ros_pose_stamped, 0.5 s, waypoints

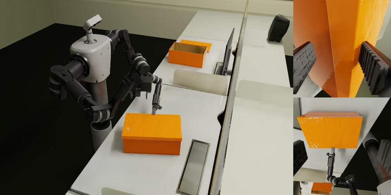R 498 -336 555, -8 25 -96, -95 -30 0, 80. L 472 11 159, 11 -82 -56, 16 -54 83, 49. Camera 963 -1468 1380, -29 77 -56, 94 35 0
right_pose: {position: {x: 0.4983, y: -0.3364, z: 0.5545}, orientation: {x: -0.799, y: 0.586, z: 0.109, w: 0.079}}
right_gripper: {position: 0.0798}
left_pose: {position: {x: 0.4719, y: 0.0112, z: 0.1586}, orientation: {x: 0.877, y: 0.097, z: 0.012, w: 0.471}}
left_gripper: {position: 0.0488}

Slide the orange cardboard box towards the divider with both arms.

right_pose: {position: {x: 0.4982, y: -0.3364, z: 0.5545}, orientation: {x: -0.798, y: 0.587, z: 0.108, w: 0.080}}
right_gripper: {position: 0.0797}
left_pose: {position: {x: 0.4723, y: 0.0131, z: 0.1566}, orientation: {x: 0.878, y: 0.094, z: 0.011, w: 0.470}}
left_gripper: {position: 0.0791}
